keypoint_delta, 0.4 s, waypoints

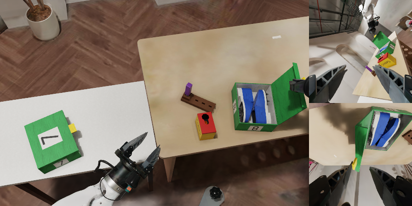R 498 822 535, 2 75 66, -100 5 -2, 45. L -8 882 344, 69 -21 69, 55 77 -32, 71. Camera 1051, 0 88 48, 100 0 0

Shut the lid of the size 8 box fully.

R419513507515481513529507499 L500499500503504498499497501
